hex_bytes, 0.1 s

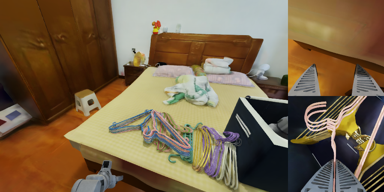R 691 581 438, 7 97 23, 46 18 -87, 4. L -201 849 392, 1 86 50, 100 0 -1, 119. Base. Camera 748, 0 50 86, 100 -1 0

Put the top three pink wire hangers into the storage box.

7D980B83F800800800FFF80080080080080080002F800800800
